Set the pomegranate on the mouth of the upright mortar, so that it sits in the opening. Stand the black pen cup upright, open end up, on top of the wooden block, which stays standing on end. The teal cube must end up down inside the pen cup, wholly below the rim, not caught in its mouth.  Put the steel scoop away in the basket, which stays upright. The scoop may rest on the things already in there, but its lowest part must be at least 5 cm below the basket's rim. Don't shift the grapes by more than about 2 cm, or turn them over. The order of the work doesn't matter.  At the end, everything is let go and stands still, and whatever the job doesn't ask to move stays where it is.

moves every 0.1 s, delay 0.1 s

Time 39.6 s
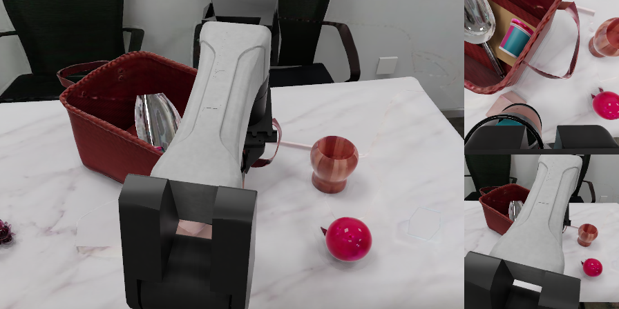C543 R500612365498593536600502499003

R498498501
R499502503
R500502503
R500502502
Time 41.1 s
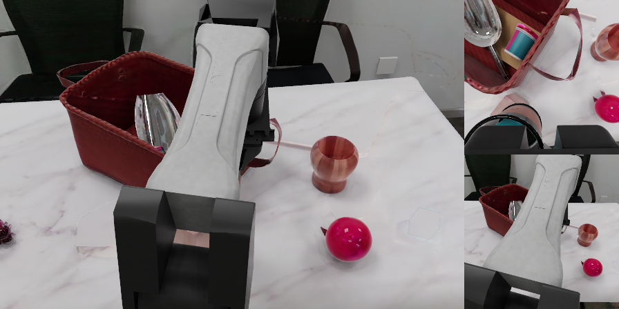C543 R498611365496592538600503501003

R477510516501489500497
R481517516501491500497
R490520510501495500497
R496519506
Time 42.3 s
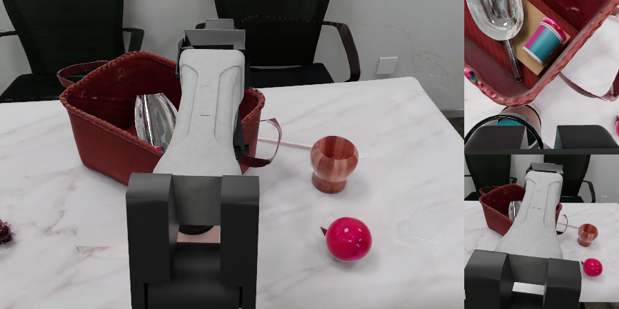C543 R490623369491593536599504514003

R500498498501500500519
R500499498501500500519
R500498498501500500518
R501497498
R500496498
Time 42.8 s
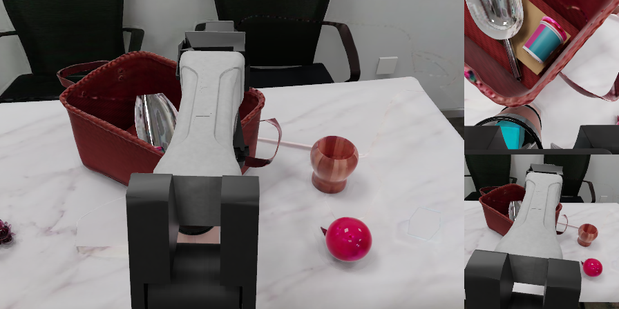C543 R490624369491593536599504514023

R501497499
hold
hold
hold
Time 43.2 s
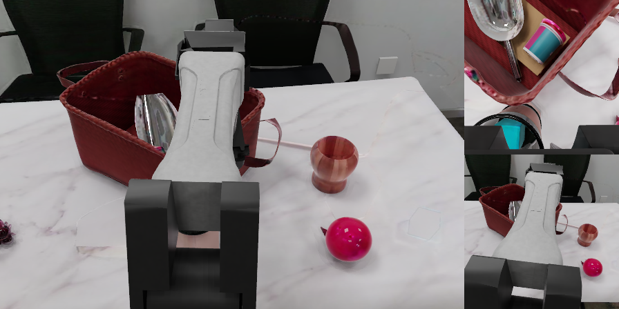C543 R490623369491592537599504514023

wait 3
R500498498
R500497495498500500500
R500488492
R500479488497501500500
R505465487498509500500
R509458486498516500500
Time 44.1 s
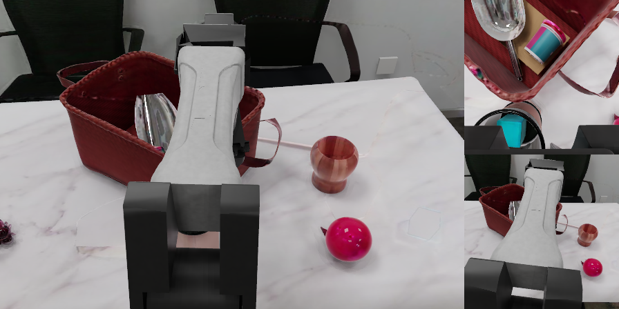C543 R490619368491592538599504514023

R522469489498528500500
R534485491497538500500
R542505492495544501500
R543512494495546500500
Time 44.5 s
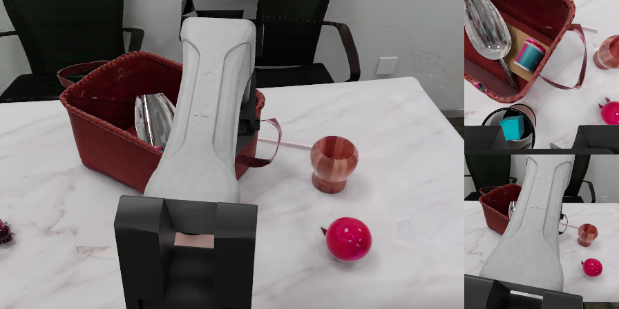C543 R496607369498590544600505493023

R541516496496546500511
R541519498497546500511
R541524501498546500517
R542525503499547499509
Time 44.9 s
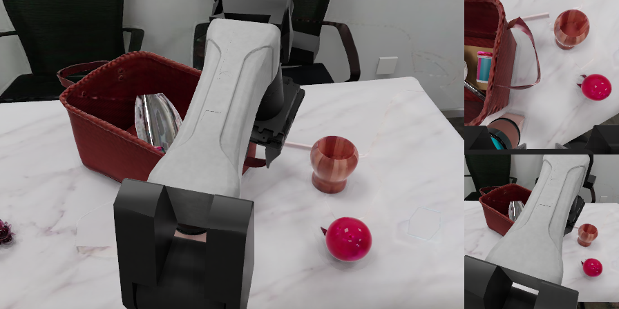C543 R508610369514591539588506453036

R542526504500547498517
R542526505500547497509
R542527505501547497517
R542529504501547497509
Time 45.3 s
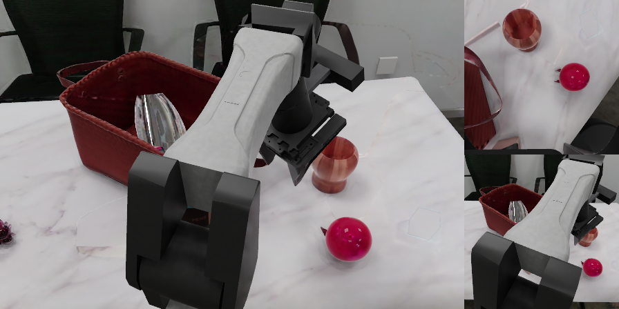C543 R520617370528592528561506421057

R543531503501547497513
R543533502501547497505
R542535502501545496505
R540536501500542496500
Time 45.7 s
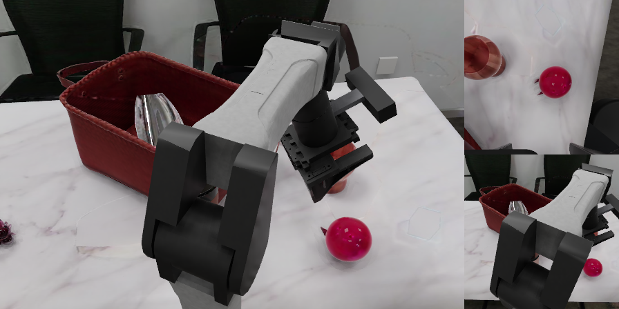C543 R533625371537592514524505403071

R535535500500537496500
R531534499500532496500
R525529497499525496500
R521525497499519497500
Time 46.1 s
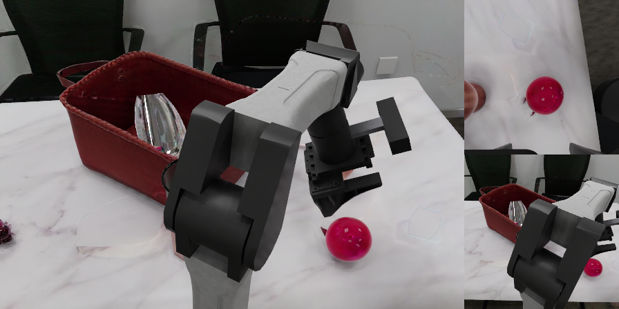C543 R542634371540592501492505400071

R516519497499513497500
R512516496498509497500
R510512496497506497500
R509510497497505498500
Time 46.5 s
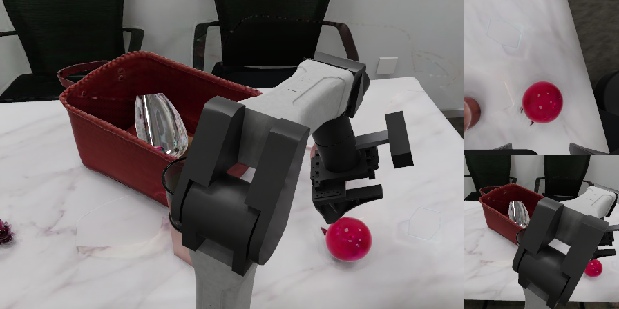C543 R545638370541591498483505402071

R509509497497505498500
R508509497497505498500
R508509497498505498500
R507507497498504498500
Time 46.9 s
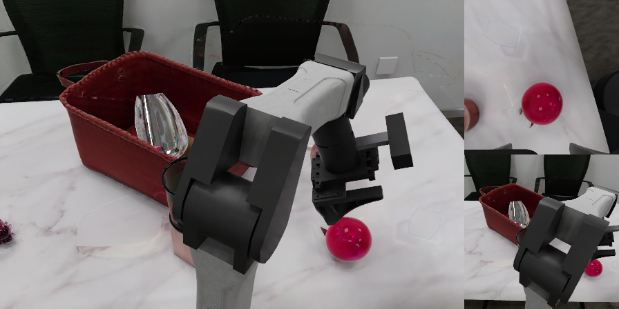C543 R546639370541591497482505402071

R505504497499503498500
R503502498
hold
hold
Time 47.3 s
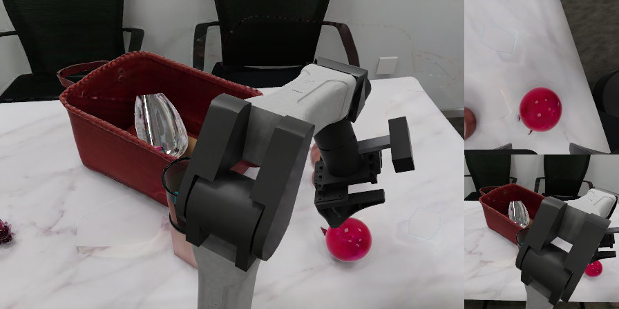C543 R547640370543590494479504402071

hold
hold
R500501500500504501500
R502502501500508500500
R506507504501518500500
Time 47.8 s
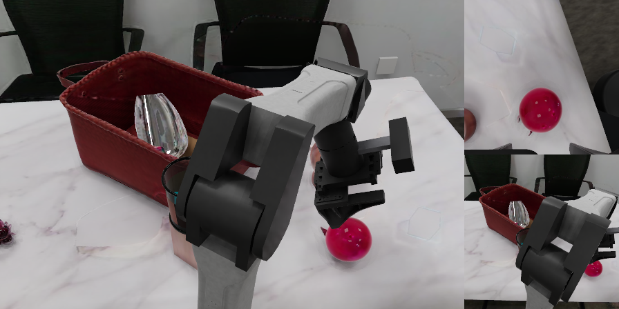C543 R548641370543590494477504403071

R509509506501526500500
R512515504501528500500
R514519500502526499500
R511518494501517499500
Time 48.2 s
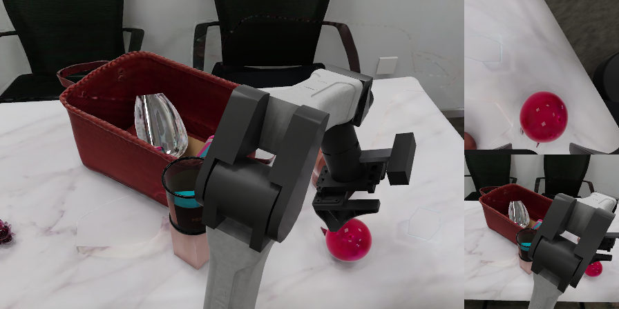C543 R551647371540590484456504410071

R509516493500508499500
R506515495
R505514498
R505510500500500500500
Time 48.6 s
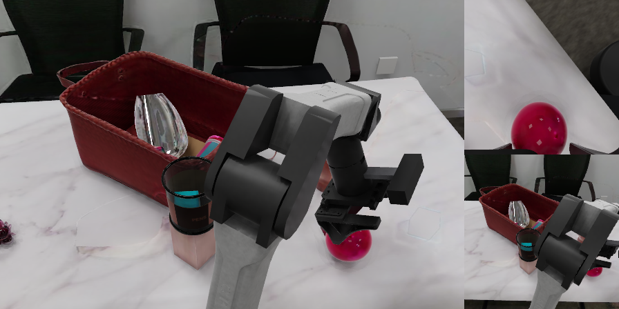C543 R554653368538590479446504416071

R504507500
R502504500
R501503500
R500502500
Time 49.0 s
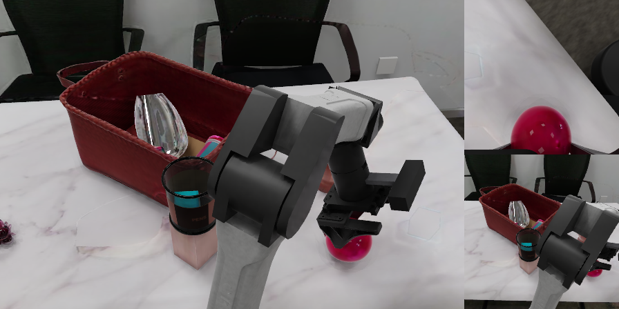C543 R555655367538590479445504416071

R500502500
R500502500
R499502500
R500502500
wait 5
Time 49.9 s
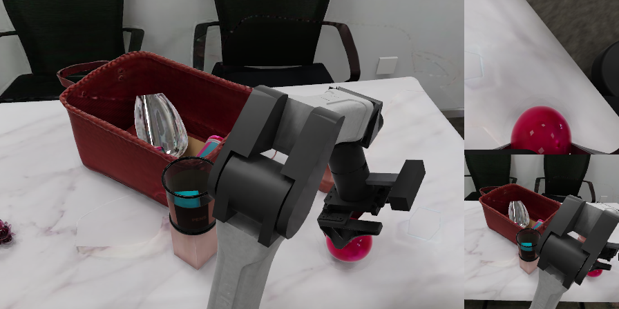C543 R556655367539590480446504416071

hold
hold
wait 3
R499501500500500501460
R499501500500500501460
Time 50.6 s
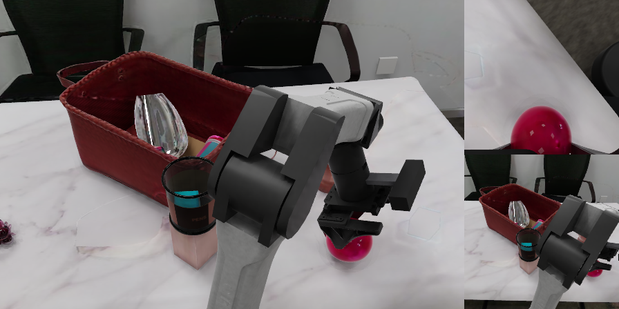C543 R556655368539590480446504416070

R499501499500500501460
R498501499500500501460
R498501499500500501460
hold
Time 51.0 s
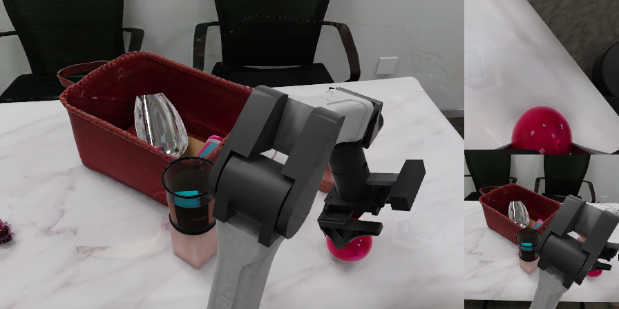C543 R556655368539590480446504416068

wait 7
R498500499
R498499498
R498494498499499501490
R497489497
R497477498498493502490
R497465499498487502490
R498453508498477502490
R500444517500468501490
R499443524502463500490
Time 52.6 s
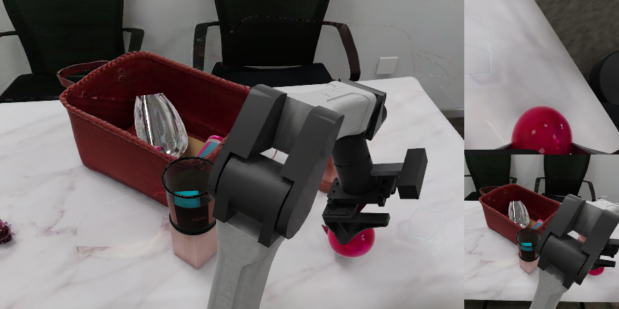C543 R556650369540590482458501409068

R496446527502460500490
R492451528501459500490
R490453532501457500490
R490458533500457501490
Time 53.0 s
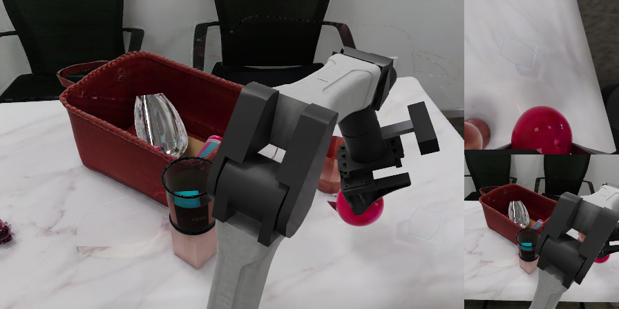C543 R557638378543590499491503400068

R491463533500457501490
R490469532499457502490
R488471531498457502490
R487471533499457501490
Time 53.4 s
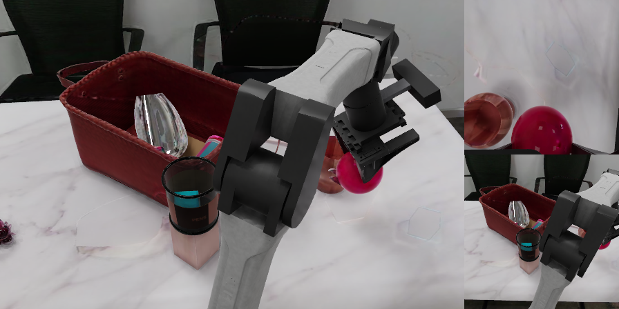C543 R557631389541590516529504404068

R486472535499457501490
R486475535499460501490
R486479535500462501490
R486486530500467501490
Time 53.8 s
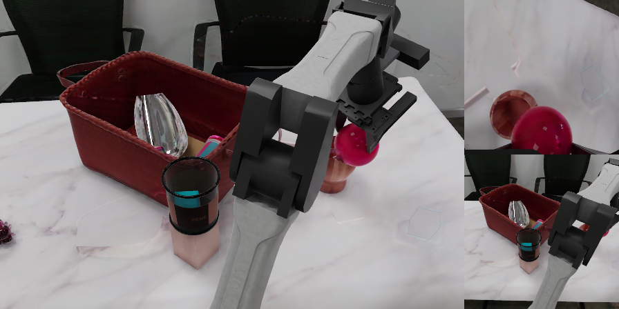C543 R556626402533590530562503422068

R486491526500471501490
R485494518500477501490
R485495513500482500490
R485492506500488500490
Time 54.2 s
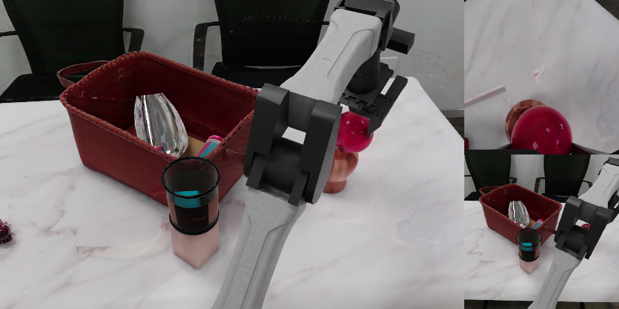C543 R555628410524590537579504439068

R486489504501492500490
R487488503501494500490
R487488503502495501490
R488488503502496501490
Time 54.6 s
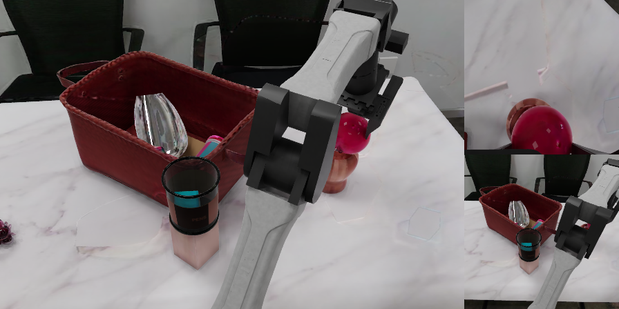C543 R554629410522590537583503444068

R488488503502497501490
R488488502501497500490
R489488502
R491489501
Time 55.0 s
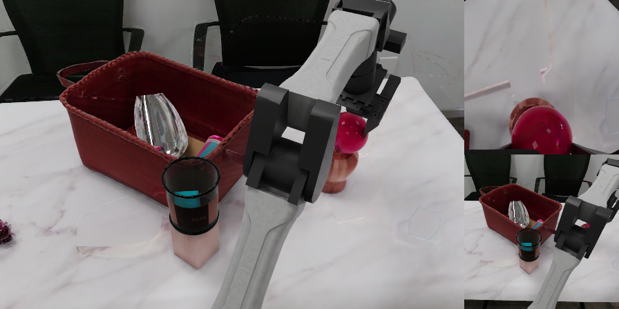C543 R553628410520590538584504445068

R496490500
R499493498
R501494497
R502496498
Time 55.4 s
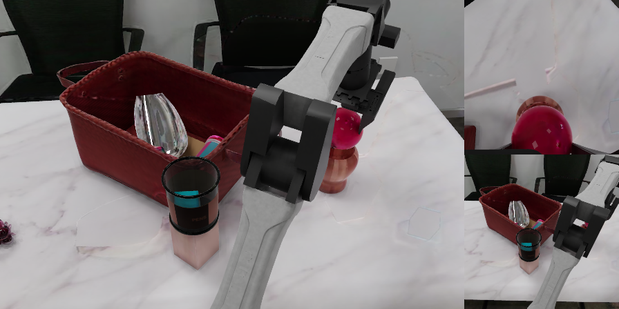C543 R551627411519590538585504447068

R502498498
R502498499
R501498499
R501498500
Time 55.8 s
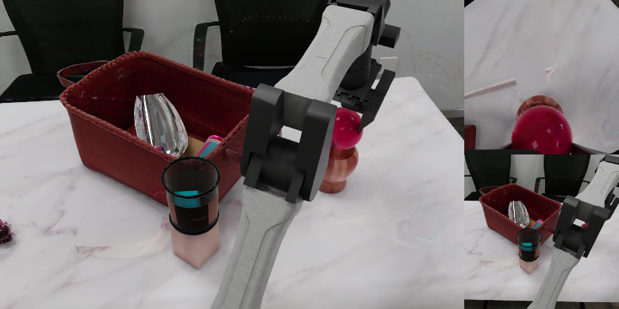C543 R550626411519590538585504447068

R501498500
R501498500
R501498500
R500498500
R500498500
R500498500
R501498500
R501498500
R501498500
R500498500
R500499501
R500500502501499500490
R501502504501497499490
R501504506502496499490
R501508507502495499490
R501511506503495499490
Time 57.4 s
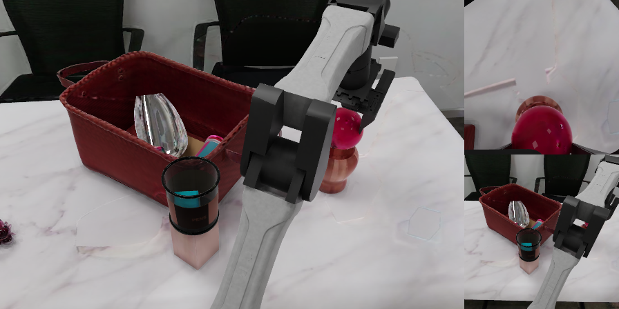C543 R551627411519590538586503448068

R500513506503496500490
R500513506503497500490
R501510508503498499490
R501509508503499499490
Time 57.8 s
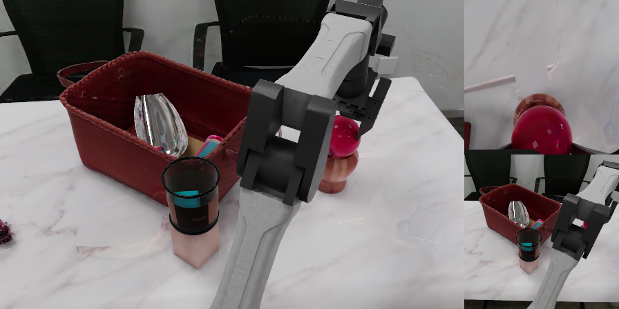C543 R550631410518591538587503451068

R501507507503499500490
R501506505
R500505504
R499505504
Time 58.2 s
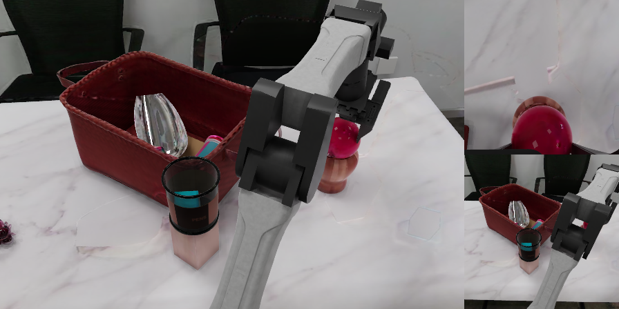C543 R550633411519590539587503451068

R499504503
R499504503
R498503503501499501514
R498503503501499501507
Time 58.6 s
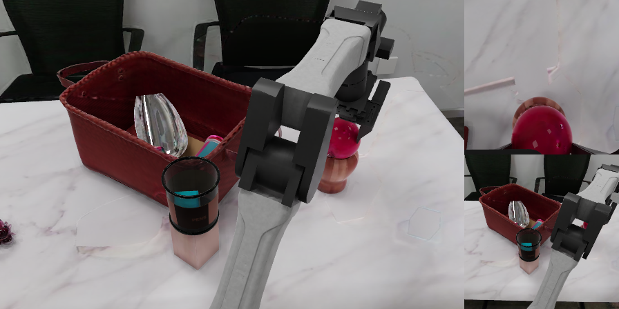C543 R550633411519590539587503451068

R498503502501499501507
R499502502
R500502501
R500500501
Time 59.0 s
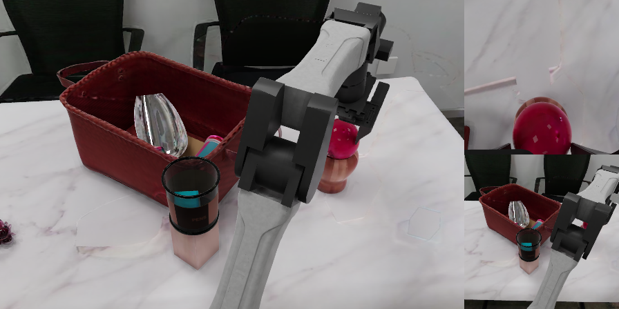C543 R550633411518590540587504451073

hold
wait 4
R499500499
R499499498
R497493494499500501500
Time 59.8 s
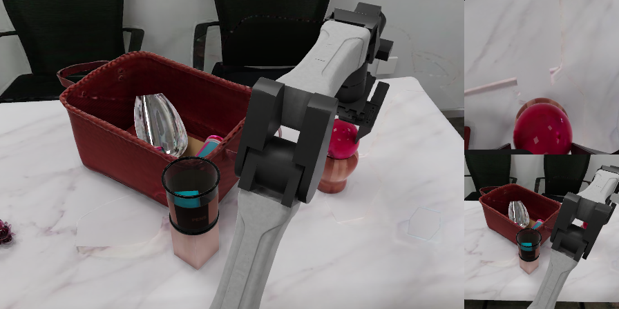C543 R550634412518590540587505452073

R496487492
R493477488
R491469485
R489462483
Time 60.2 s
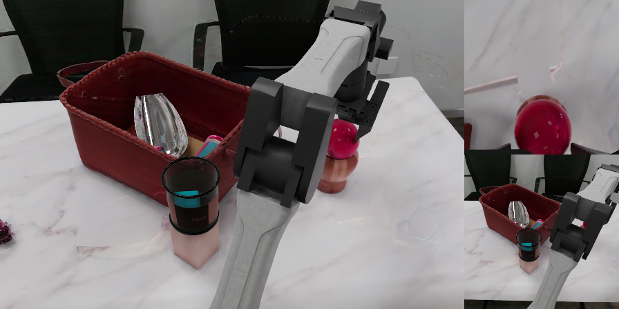C543 R549631410517590540588505452073

R488461480500500500500
R485472476
R483484473499500501500
R484495474497500502500
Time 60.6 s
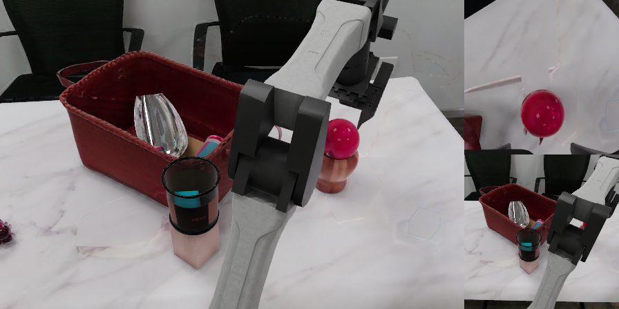C543 R547620406519588543588505452073

R487502478497500502500
R494503489
R497504494
R500502499
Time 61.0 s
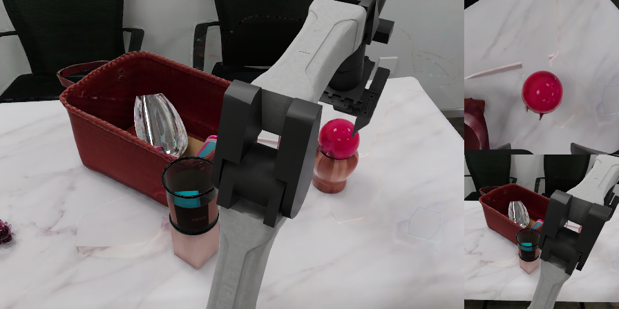C543 R543618399518589541588505452073

R501502501
hold
hold
hold
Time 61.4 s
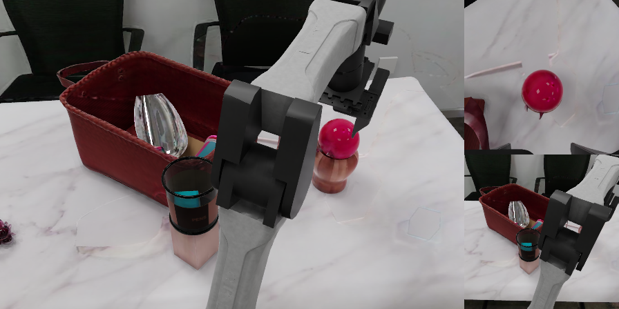C543 R543619399518589541588505452073

hold
hold
hold
hold
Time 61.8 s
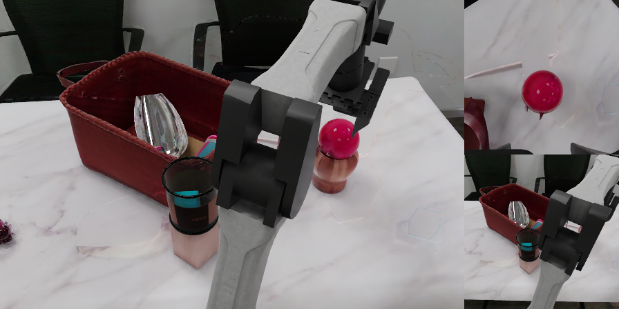C543 R543619399518589541588505452073

hold
hold
hold
hold
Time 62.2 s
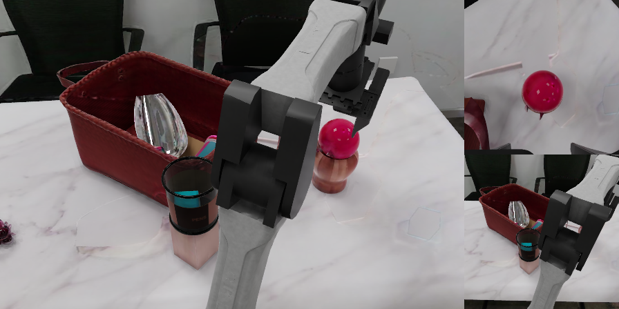C543 R543619399518589542588505452073

done
